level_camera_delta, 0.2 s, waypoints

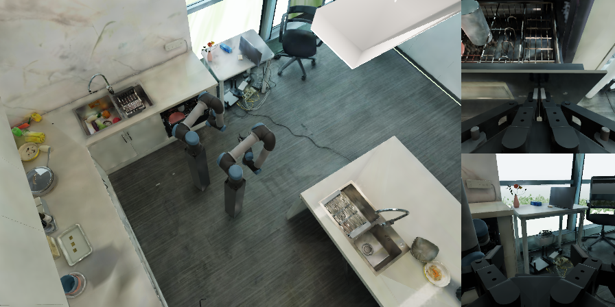R 162 2519 1490, -13 12 98, 99 0 13, 85. L -233 2797 1943, -37 71 60, 85 1 53, 1. Camera 2602, 1 89 45, 100 -1 0

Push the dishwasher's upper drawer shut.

R499500500500499500501 L457499569498500498499
